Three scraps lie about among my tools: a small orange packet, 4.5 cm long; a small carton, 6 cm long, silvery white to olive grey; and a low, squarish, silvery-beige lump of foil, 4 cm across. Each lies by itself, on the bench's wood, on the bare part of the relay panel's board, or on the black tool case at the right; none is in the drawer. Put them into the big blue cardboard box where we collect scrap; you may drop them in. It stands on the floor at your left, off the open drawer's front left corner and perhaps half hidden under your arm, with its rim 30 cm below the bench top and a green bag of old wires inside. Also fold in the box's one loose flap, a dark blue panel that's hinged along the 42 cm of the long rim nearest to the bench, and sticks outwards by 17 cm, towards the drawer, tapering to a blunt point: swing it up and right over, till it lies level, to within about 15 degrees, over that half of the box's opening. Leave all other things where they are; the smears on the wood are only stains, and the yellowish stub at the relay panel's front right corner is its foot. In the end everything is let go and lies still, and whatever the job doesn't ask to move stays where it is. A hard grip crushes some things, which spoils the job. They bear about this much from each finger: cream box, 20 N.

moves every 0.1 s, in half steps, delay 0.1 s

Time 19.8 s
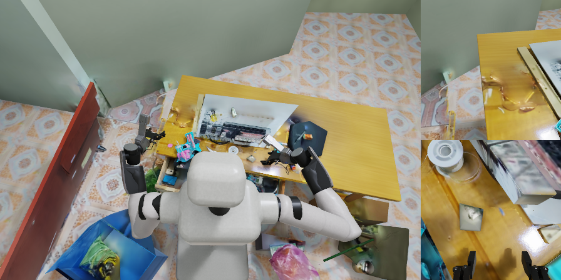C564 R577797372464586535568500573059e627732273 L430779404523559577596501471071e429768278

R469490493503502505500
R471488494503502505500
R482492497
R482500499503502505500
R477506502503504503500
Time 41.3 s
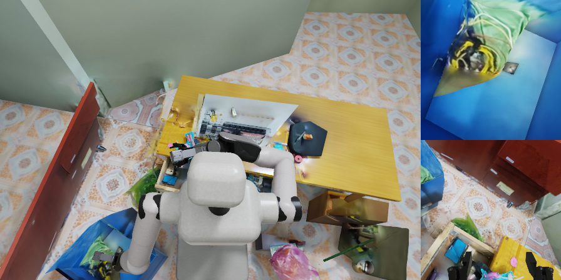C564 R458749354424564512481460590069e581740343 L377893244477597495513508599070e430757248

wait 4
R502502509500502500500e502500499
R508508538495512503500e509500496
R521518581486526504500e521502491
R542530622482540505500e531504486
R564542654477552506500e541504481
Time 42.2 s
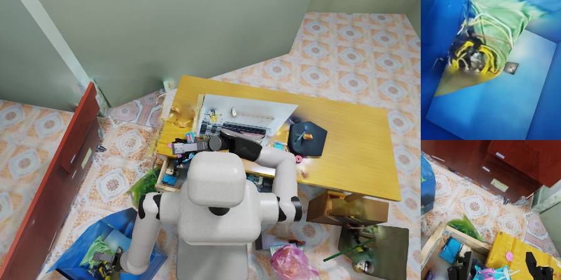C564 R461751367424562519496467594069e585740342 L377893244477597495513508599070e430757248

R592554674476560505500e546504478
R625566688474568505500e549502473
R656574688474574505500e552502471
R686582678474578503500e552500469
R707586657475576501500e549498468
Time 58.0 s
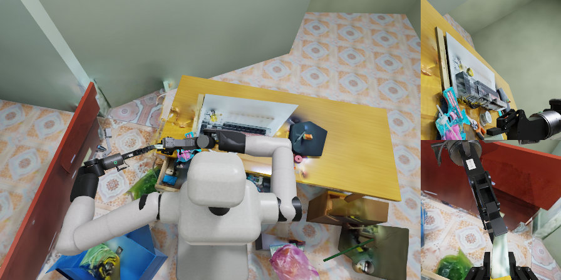C564 R437762371411545511496469595021e576726352 L432759369586521547537411472049e387717263

L514502508
L511502505
L506500502
hold
hold
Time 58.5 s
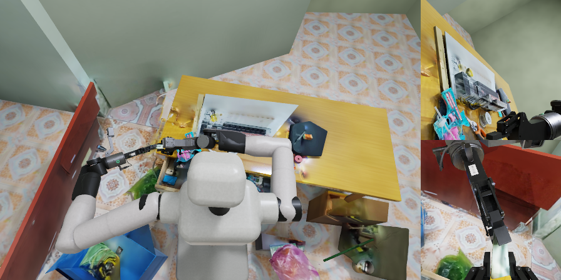C564 R437762371411545511496469595021e576726352 L434760371586521547537411471049e386717264

hold
L500500500500500500495
L500500500500500500495
L500500500500500500493
L500500500500500500493
L500500500500500500493
L500500500500500500493
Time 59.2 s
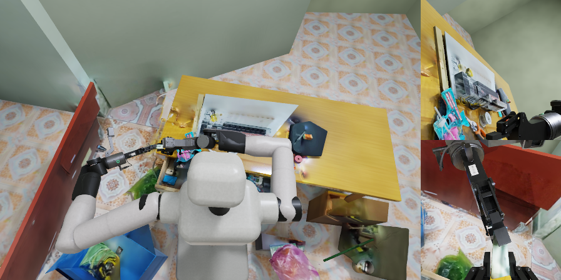C564 R437762371411545511496469595021e576726352 L434760371586521547537411471039e386717264

L500500500500500500493
L500500500500500500493
L500500500500500500493
L500500500500500500493
L500500500500500500493
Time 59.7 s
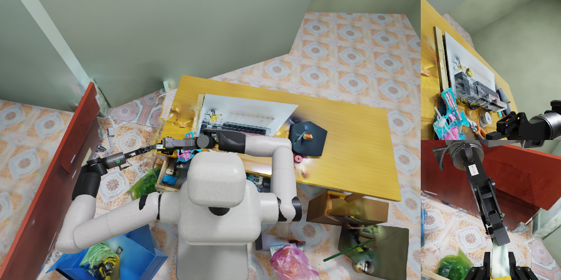C564 R437762371411545511496469595021e576726352 L434760371586521547537411471028e386717264

L500498500500500500493
L500498500500500500495
L500500500500500500495
L500500500500500500506
hold
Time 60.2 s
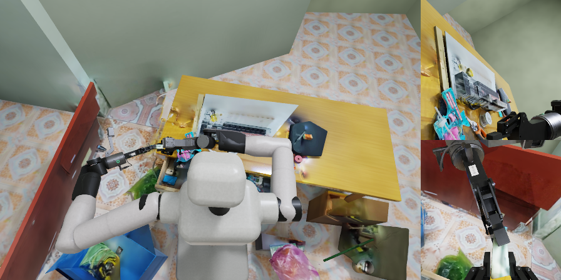C564 R437762371411545511496469595021e576726352 L434760371586521547537411472026e386717264

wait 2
R500500500500500500540
R500500500500500500540
R500500500500500500540
R500500500500500500521
R500500500500500500509
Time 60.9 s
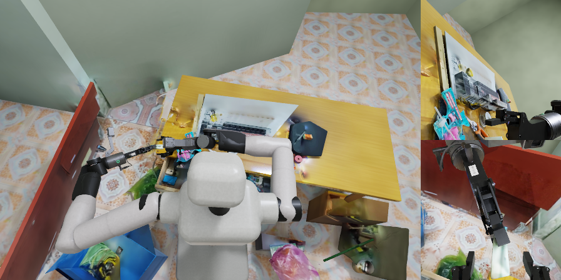C564 R437762371411545511496469595065e576726352 L434760371586521547537411471026e386717264

hold
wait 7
L481522501496494505500e502502494
L430586499486480519500e506508487
L359670478471464535500e513516477
L300738435457452548500e520522468
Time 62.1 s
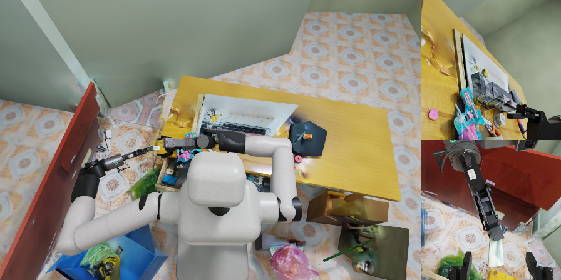C564 R437762371411545511496469595069e576726352 L425771371579532552547414480026e387718263

L366656445471468529500e512516479
L356666401464468531500e515518477
L307718330446462549500e520522473
L358664357457470534500e517518476
L381634335460476530500e517516478
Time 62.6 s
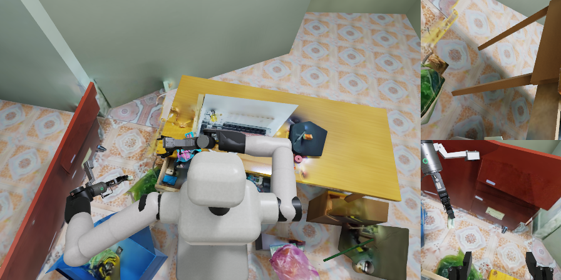C564 R437762371411545511496469595069e576726352 L382820345541575552574439528026e391722256

L366642291452478538500e519518478
L410606329462482524500e516514482
L444564368472488517500e512510487
L452544399477492514500e509508492
L474532424483494508500e506506493
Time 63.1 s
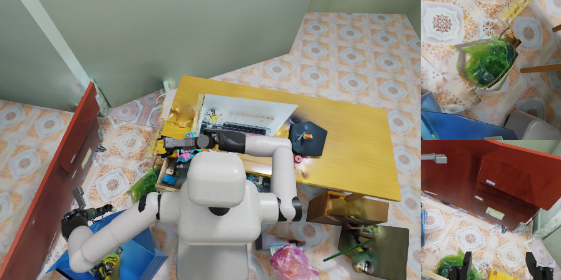C564 R437762371411545511496469595069e576726352 L358846304514595528579472555026e395725252

L496508484
hold
hold
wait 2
L492514483499496504500e507508496
L474548437494484513500e523530486
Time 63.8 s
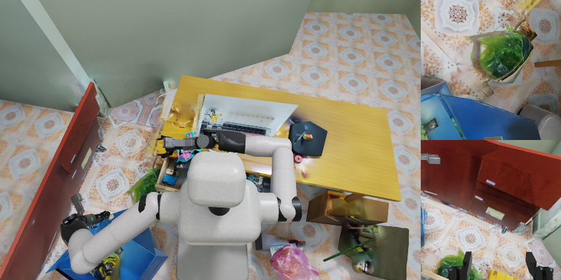C564 R437762371411545511496469595069e576726352 L357847302512595527579474556026e397727251

L465592374483470522500e548560476
L491630321474462526500e572584475
L540652303471460523500e588598484
L597658307466464517500e598600499
L634642337466470509500e597592511
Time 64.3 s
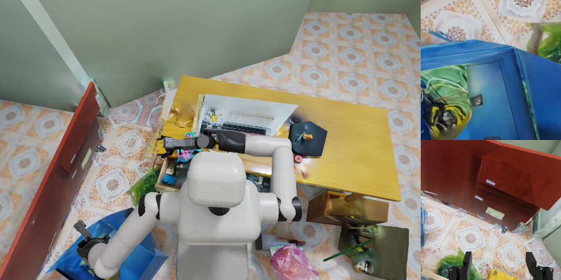C564 R437762371411545511496469595069e576726352 L355873265487599507564503577026e410742247

L639610386472480502500e582572519
L599568437483490501500e551544517
L545530480494496500500e523518509
L509506496
hold
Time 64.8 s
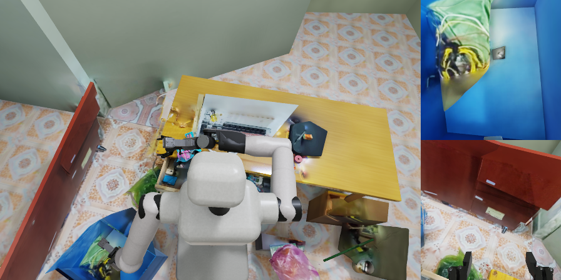C564 R437762371411545511496469595069e576726352 L377893244483598489554518582026e424755249

hold
hold
L499500498500500500540
L501500498500500500540
L501500498500500500534
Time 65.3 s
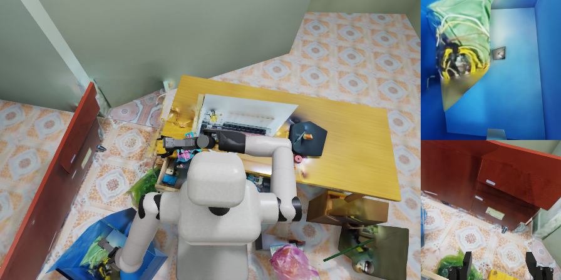C564 R437762371411545511496469595069e576726352 L377893244483598489554518582047e424755249

L500500500500500500514
hold
hold
hold
hold
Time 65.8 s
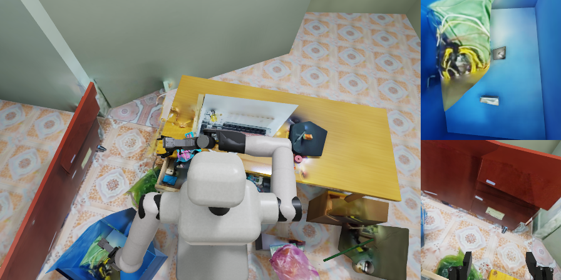C564 R437762371411545511496469595069e576726352 L377893244483598489554518582070e424755249

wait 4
R507502506501502498500e504498499
R527512529499508496500e517492499
R558522560498518493500e536484498
R592534593497526489500e555474495
R623538614496534484500e570466489
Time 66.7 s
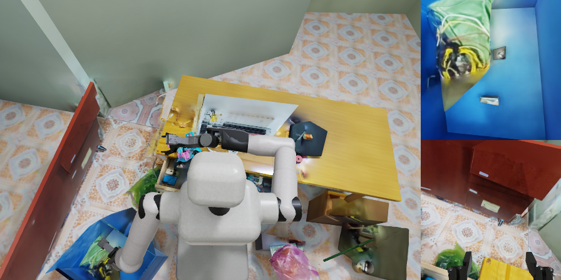C564 R444765378414548517502471596069e581724351 L377893244483598489554518582070e424755249

R658538632497544482500e585460481
R691534640494550484500e596454471
R724528641492556483500e603450459
R754520637494562484500e605446445
R776508620494566486500e605446432
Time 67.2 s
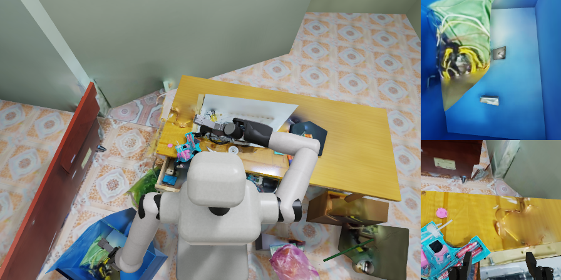C564 R488773410435561545537474589069e601714344 L377893244483598489554518582070e424755249

R797502597491570489500e601448417
R807492569491574493500e596454403
R810488537491576495500e587460392
R799488500490574499500e575468384
R784490469488572505500e564478379
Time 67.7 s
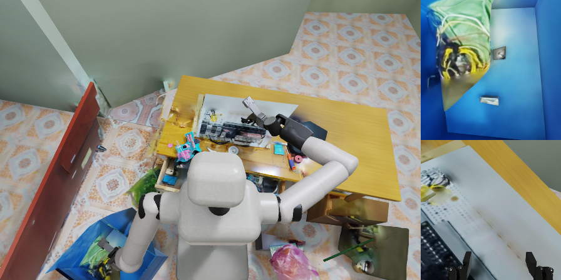C564 R561774428476569568582477553069e624703323 L377893244483598489554518582070e424755249

R760496441489570509500e550488375
R730500422490566512500e537496377
R695508406490562514500e525504384
R662514401491556516500e516510392
R628520401491548516500e507514404
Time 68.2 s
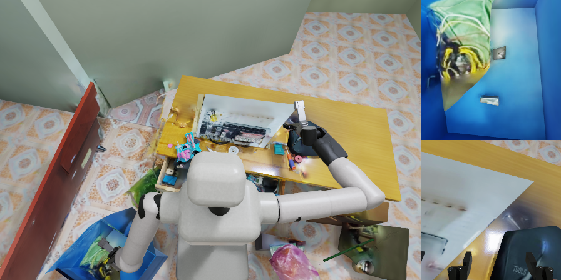C564 R618774411508576565599489501069e634701295 L377893244483598489554518582070e424755249

R600528406491540516500e500514419
R570522422494532515500e498518433
R546512447497522512500e495516451
R523504471500512506500e498510472
R510502486501506502500e498504487
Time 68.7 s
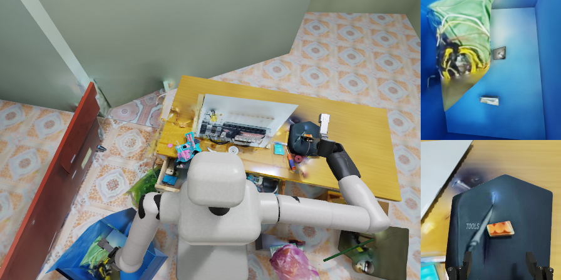C564 R637780392516581556596499473069e635704278 L377893244483598489554518582070e424755249

R502502494
hold
hold
hold
R504506507500492500500
R507512519500484500500
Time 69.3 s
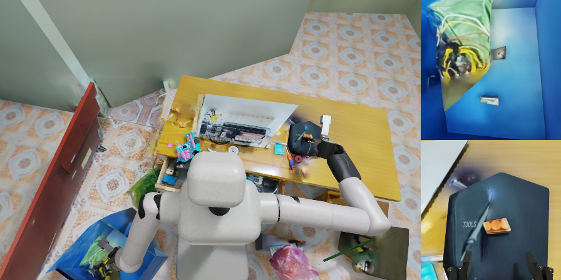C564 R638780392516581557596500473069e635704277 L377893244483598489554518582070e424755249

R512518522498482499500
R510516515498486499500
R510516515498486499500
R510520517498484499500
R511520520499484498500
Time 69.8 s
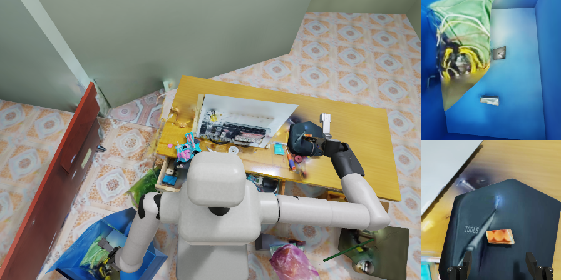C564 R640783397507581559599501487069e635703281 L377893244483598489554518582070e424755249

R509520519499486498500
R505514512498490499500
R504514509498494499500
R504516509
R504518509500496500500
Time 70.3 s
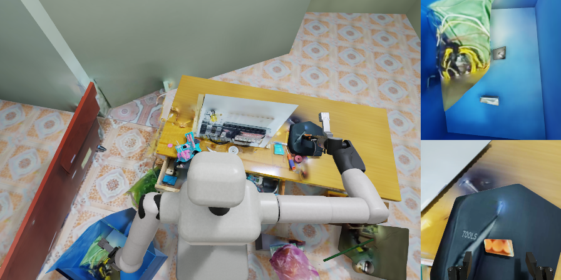C564 R641786400502581559600500496069e635702287 L377893244483598489554518582070e424755249

R502518509500494500500
R504516507
R500516506
R500514506498496499500
R500512506
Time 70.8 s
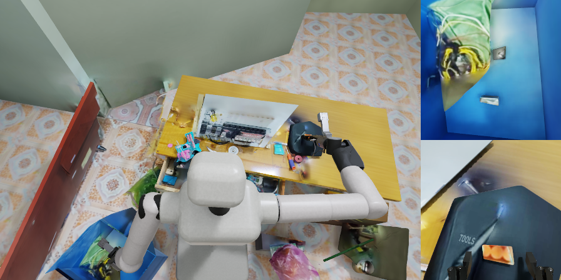C564 R641790402500581559600500499069e635702291 L377893244483598489554518582070e424755249

R503508505
R499510504
R499510502
R499510502
R499508502
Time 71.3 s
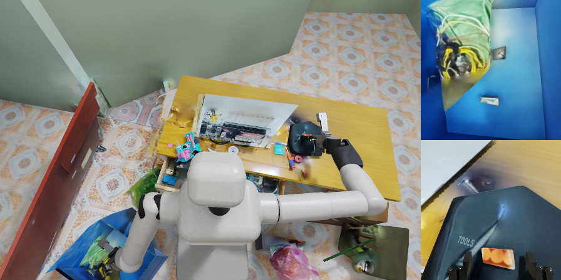C564 R642792403500581559600500500069e635701293 L377893244483598489554518582070e424755249

R499508504
R499508504
R499508502
R499508502
R499508502
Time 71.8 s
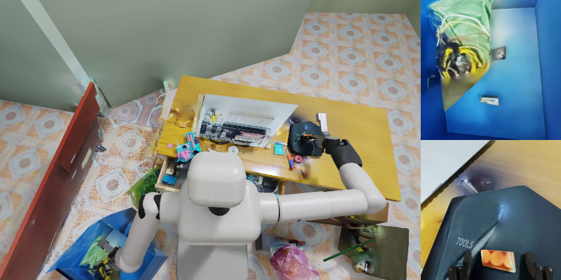C564 R642793404500581559600500500069e635701294 L377893244483598489554518582070e424755249

R499508502
R499508502
R499508504
R497508503
R498506501
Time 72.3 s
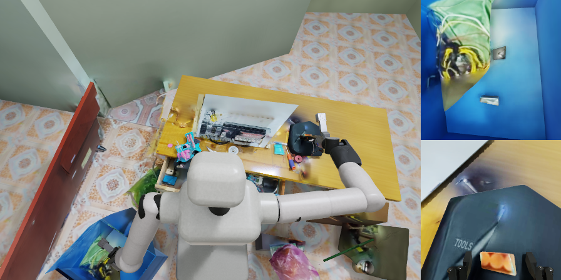C564 R642795405500581559600500500069e634701296 L377893244483598489554518582070e424755249

hold
hold
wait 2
R500500500500498500494
R500500500500498500494
R502500501500500500488
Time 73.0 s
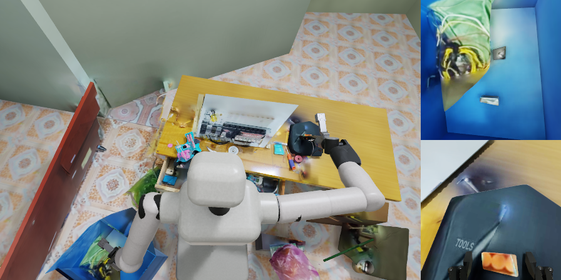C564 R641795405499581558600500501067e634701296 L377893244483598489554518582070e424755249

R500500500500500500488
R500500500500500500488
R500500500500500500488
R500500500500500500488
R500500500500500500488
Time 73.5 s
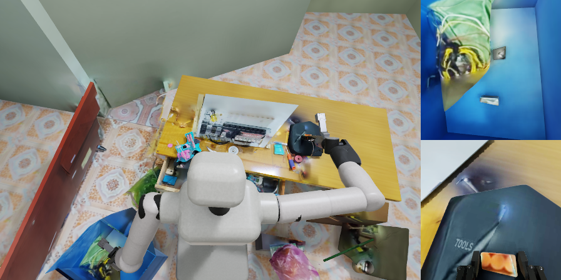C564 R642795405499581558600500501048e634701296 L377893244483598489554518582070e424755249

R500500500500500500488
R500500500500500500488
R500500500500500500494
R500500500500500500494
R500500500500500500494
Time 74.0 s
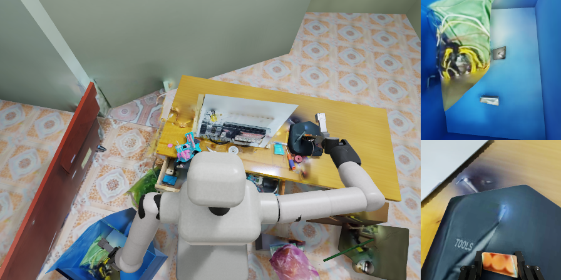C564 R642795405499581558600500501042e634701296 L377893244483598489554518582070e424755249

R500500500500500500504
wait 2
R500488500
R500476500
R501466502
R501470502
R501470502
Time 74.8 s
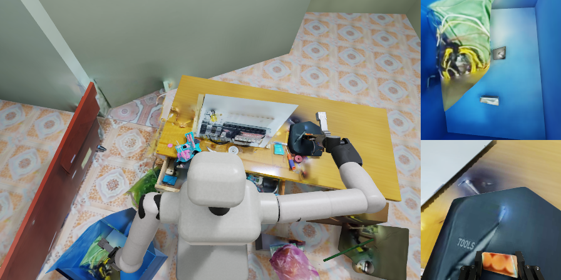C564 R641792405499582558600500501042e634701295 L377893244483598489554518582070e424755249

R502470501
R501466502
R501464502
R501464502
R501474502
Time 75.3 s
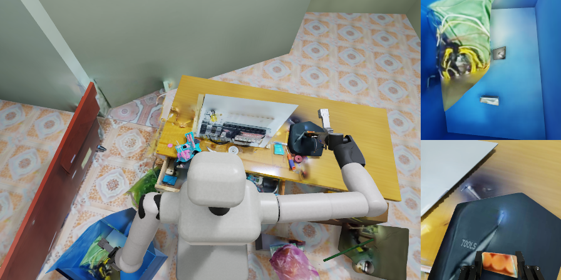C564 R641785405499582558600500501042e635701292 L377893244483598489554518582070e424755249

R502488501
R500496500
R501498498
hold
hold
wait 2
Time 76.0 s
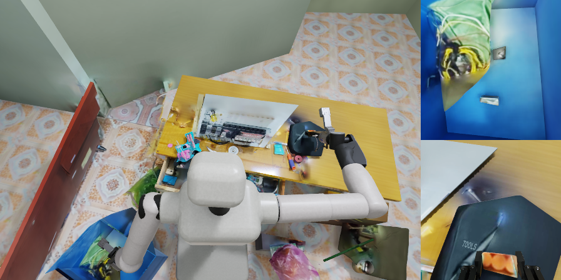C564 R642783405499581558600500501042e635701291 L377893244483598489554518582070e424755249

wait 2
R489496509501496498500e500498506
R460488532504486495500e498496522
R410478562505470489500e495490546
R353468585509454484500e488488570
R300464595514442481500e480486590
R249464591516430482500e470488604
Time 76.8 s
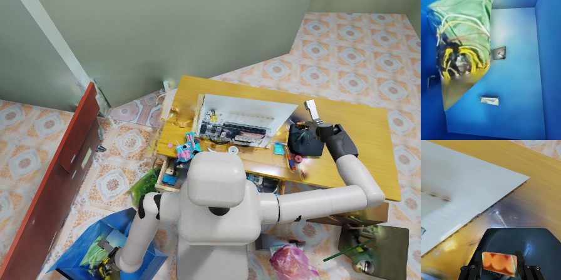C564 R622777417494578562597490523042e633700301 L377893244483598489554518582070e424755249

R207464572518422482500e456490616
R166464542521416485500e443496621
R285482511513446491500e460500576
R272484483514444496500e452502574
R214476453521428493500e432506591
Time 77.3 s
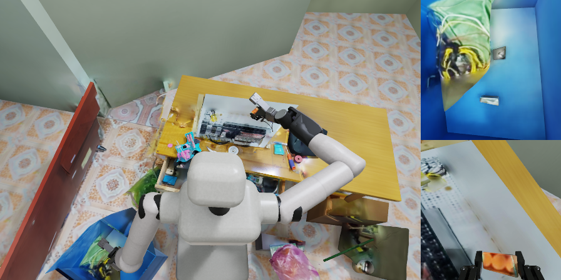C564 R560769430467571562566471569042e623698325 L377893244483598489554518582070e424755249

R262478451513444499500e444506571
R274478423512444501500e438510563
R239470386520432504500e421516573
R289474396513446506500e436512557
R318476379510450507500e437514546
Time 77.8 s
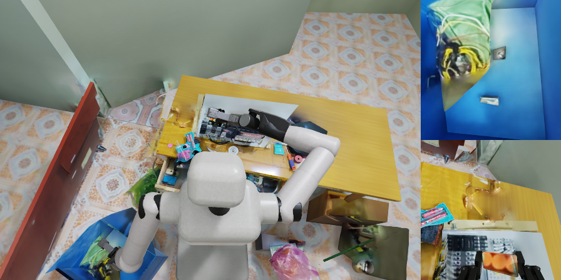C564 R498761413437562547523457587042e607700342 L377893244483598489554518582070e424755249

R305462353518442509500e424516549
R279452306517432513500e408520553
R335460328513446512500e421518538
R385466363507460510500e440514527
R434480412504476507500e463510514
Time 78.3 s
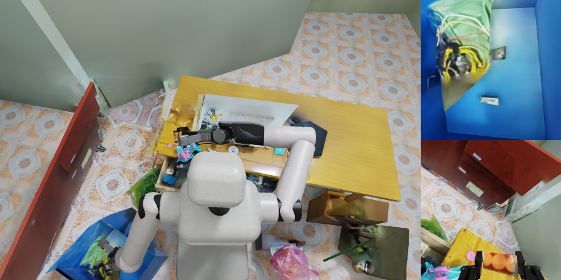C564 R456751377417551521487445583042e591703352 L377893244483598489554518582070e424755249

R473492463501490504500e484506506
R493500490
R497502495
R497502495
R497502497
R497500497
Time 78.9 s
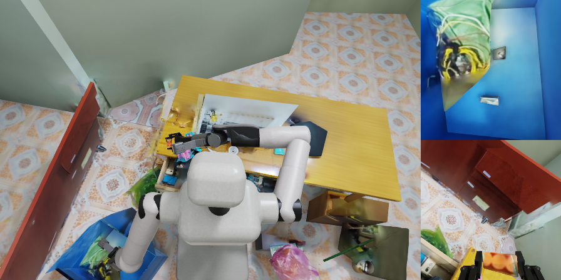C564 R451749370414549516483444581042e587704353 L377893244483598489554518582070e424755249

hold
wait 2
L495492505503500497500e493492494
L482470518511498491500e479472477
L468434539521500483500e462444458
L467396565531504473500e446418447
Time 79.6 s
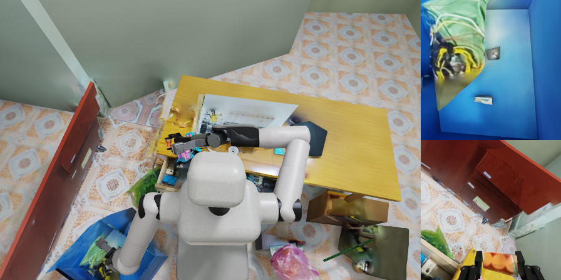C564 R450749370414549516483444581042e587704353 L377889247489599495554510584070e422751247

L486366592537508465500e438398449
L518346613537512457500e434386460
L558340617533516449500e438388476
L584350605527518449500e447398489
L588376579518516457500e459418499
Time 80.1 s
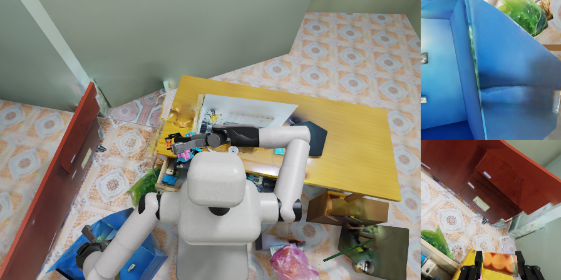C564 R450749370414549516483444581042e587704353 L386851277533590528553458574070e408728237

L565420543510510472500e474448503
L527466514503504488500e489476501
L504492499
hold
hold
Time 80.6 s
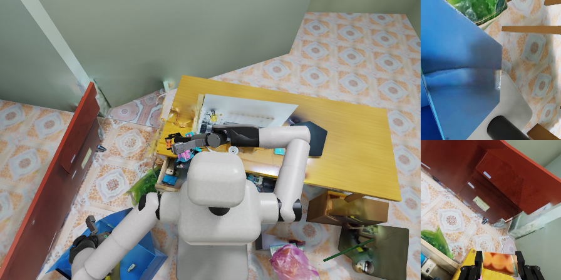C564 R450749370414549516483444581042e587704353 L394841282544584530550449570070e403719238

hold
L502484544509504498500e494500507
L512436655535516495500e481504524
L537358785568532488500e465508544
L531388713550524492500e474508534
L559334723559532490500e469506541
L615242753577552485500e463502558
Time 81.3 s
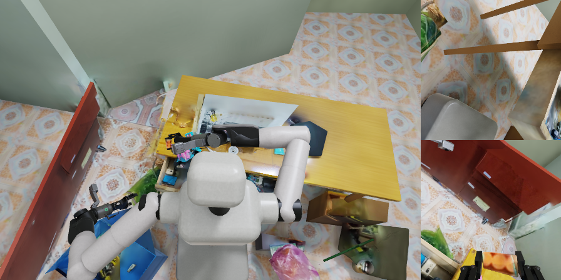C564 R450749370414549516483444581042e587704353 L400819324556567548555426539070e398720245

L591288699563542491500e469504549
L611284629557546491500e472500546
L646250594562558488500e471494552
L611310569549542495500e477494543
L586368520532532499500e485494529
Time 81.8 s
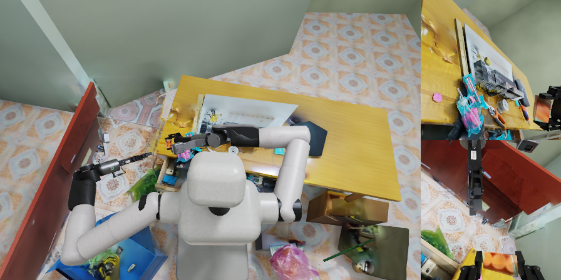C564 R450749370414549516483444581042e587704353 L429761363583532546548417471070e390719256

L568400503523528498500e489496524
L545430504517518499500e491498518
L508486502
hold
hold
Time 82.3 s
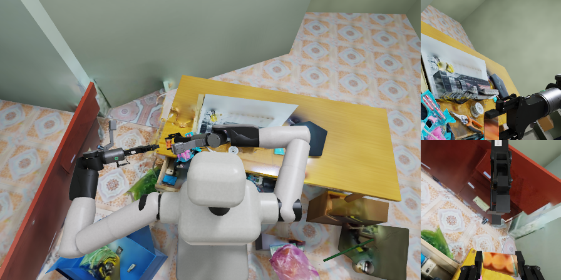C564 R450749370414549516483444581042e587704353 L440745365589526537541421454070e388718260

hold
L520506510502500501495
L539512517502500501495
L538510511500502500493
L531508509500502500493
L528508512500502500493
L526508510500502500493
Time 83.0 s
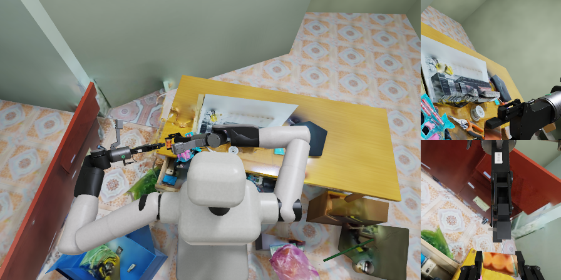C564 R450749370414549516483444581042e587704353 L447748368589526537542422454061e388718262

L519506506500500500493
L515504504500500500493
L515504506500500500493
L515504506500500500493
L515504504500502500495
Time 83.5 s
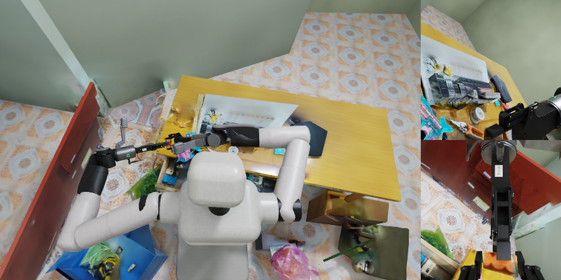C564 R450749370414549516483444581042e587704353 L451749370589526537542422454049e387718265

L513504504
L510504503
L506502502
hold
hold
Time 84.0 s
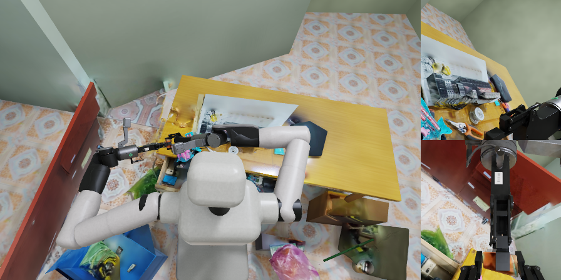C564 R450749370414549516483444581042e587704353 L453750370589526537542422454045e386717266

hold
L502500501501500498494
L500500500501500498494
L500500500500500500488
L498500501500500500488
L498500501500500500488
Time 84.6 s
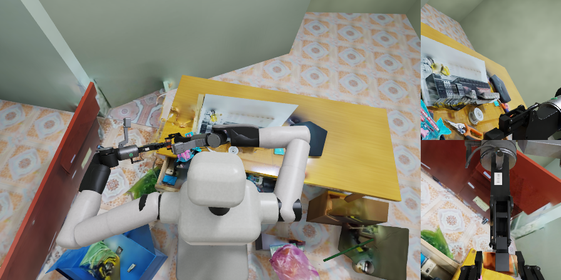C564 R450749370414549516483444581042e587704353 L453750370590525537541422454034e386717266

L500500500500500500488
L500500500500500500488
L500500500500500500488
L500500500500500500488
L500500500500500500494
